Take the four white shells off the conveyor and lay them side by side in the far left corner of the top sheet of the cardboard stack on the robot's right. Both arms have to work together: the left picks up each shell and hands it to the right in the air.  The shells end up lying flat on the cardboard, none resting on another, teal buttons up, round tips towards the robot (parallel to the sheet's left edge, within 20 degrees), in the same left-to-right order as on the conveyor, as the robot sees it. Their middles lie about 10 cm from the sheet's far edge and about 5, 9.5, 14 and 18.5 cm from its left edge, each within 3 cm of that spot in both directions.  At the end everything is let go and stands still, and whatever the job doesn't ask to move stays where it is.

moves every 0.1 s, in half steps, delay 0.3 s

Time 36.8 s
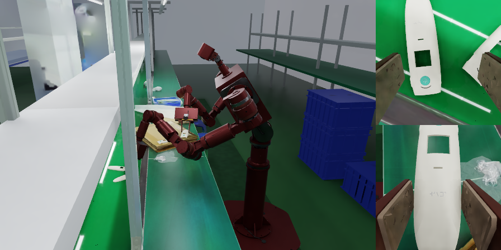C520 R496653643494575434400500508036e538658705 L421679579465591477445499583059e497638551 E506560

hold
hold
hold
R482508508500512498490e506504504
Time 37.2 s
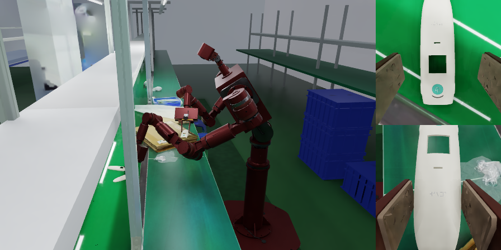C520 R496653643494575434400500508036e538658705 L422681576466590474440501580059e497639552 E506560

R439528533500544494490e520516516
R399550570502578494490e537528533
R378562614502596496490e551536543
R385560640502594502490e557534545
R411546636502578506490e551528539
R452526593502548506490e533516525
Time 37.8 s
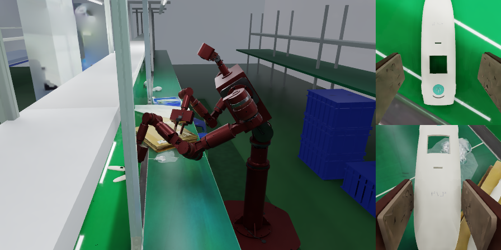C520 R480660654470575441412503548036e543662709 L422681576467590474439501580059e498639552 E506560

R485510538502518502490e514506508
R498504506
hold
hold
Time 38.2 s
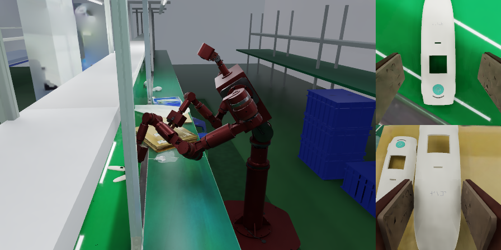C520 R465668677444574463445500584036e552666716 L422681576467590474440501580059e498639552 E506560

hold
R498508500 L500512498
R496516498 L500522496
R498520498 L502524496
R498520498 L502524496
R500518500 L502522498
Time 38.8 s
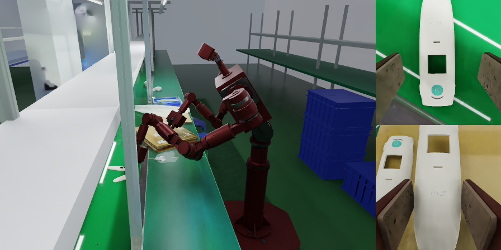C520 R464669677444574463446500584036e553667716 L422682576466591474440501580059e498639552 E506560

R500516500 L500520498
R500512500 L500512498e496498488
R500510500 L500508500e496496488
R500504498502500498514 L500504500500500500460
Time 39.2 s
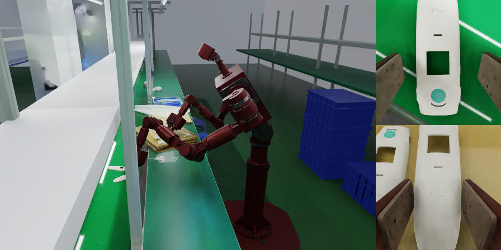C520 R464673677444574464446500584036e555667717 L422687576467591474440501580059e499641551 E506560

R500502498502500498509 L500502500500500500460
R500500500 L500502500500500500462
L500500500500500500463
L500500500500500500463
